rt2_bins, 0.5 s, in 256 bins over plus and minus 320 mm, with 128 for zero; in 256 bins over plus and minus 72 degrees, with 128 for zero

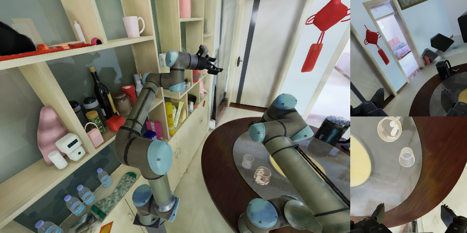R 374 -359 411, 45 1 -89, 0 100 1, 88. L 507 -99 781, 55 -79 -26, -80 -41 -44, 88. Camera -357 -14 996, 81 19 -55, 17 -98 -9

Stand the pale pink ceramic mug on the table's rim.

0 128 128 128 128 128 128 0 83 167 183 112 115 162 0
